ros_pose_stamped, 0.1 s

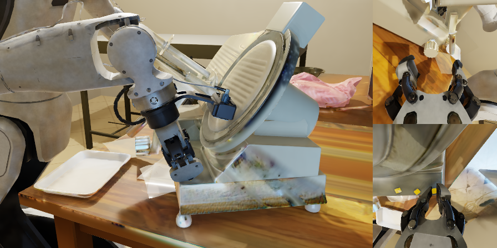R 537 -265 94, 35 15 -93, 39 -92 0, 11. L 352 189 100, 33 -93 -18, -74 -37 56, 84. Camera 707 -825 387, -28 90 -32, 96 29 -1
right_pose: {position: {x: 0.5373, y: -0.2648, z: 0.0940}, orientation: {x: -0.962, y: -0.193, z: -0.189, w: 0.038}}
right_gripper: {position: 0.0105}
left_pose: {position: {x: 0.3521, y: 0.1889, z: 0.0997}, orientation: {x: 0.731, y: -0.236, z: 0.390, w: 0.508}}
left_gripper: {position: 0.0836}

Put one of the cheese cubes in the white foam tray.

right_pose: {position: {x: 0.5371, y: -0.2654, z: 0.1142}, orientation: {x: -0.962, y: -0.192, z: -0.192, w: 0.039}}
right_gripper: {position: 0.0084}
left_pose: {position: {x: 0.3519, y: 0.1889, z: 0.0994}, orientation: {x: 0.731, y: -0.236, z: 0.390, w: 0.507}}
left_gripper: {position: 0.0841}
